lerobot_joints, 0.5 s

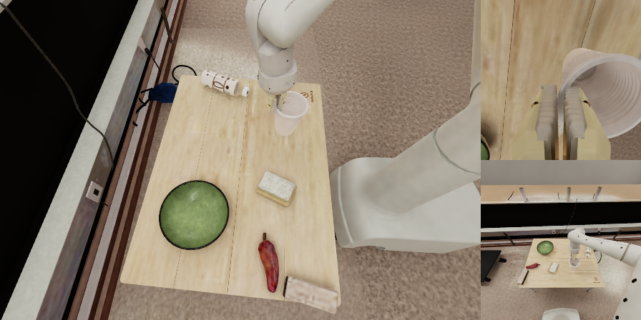R joints -20 38 59 86 -29 80 -59, 481 -121 180, -10 -3 -99, -97 -21 10, 9. Camera 559 325 703, 3 -46 -89, -100 -6 0
{"j1.pos": -20.1, "j2.pos": 38.4, "j3.pos": 59.1, "j4.pos": 85.6, "j5.pos": -29.0, "j6.pos": 79.9, "j7.pos": -58.8, "grip.pos": 6}

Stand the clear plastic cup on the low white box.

{"j1.pos": 1.7, "j2.pos": 41.1, "j3.pos": 58.3, "j4.pos": 84.5, "j5.pos": -29.6, "j6.pos": 77.3, "j7.pos": -39.8, "grip.pos": 3}
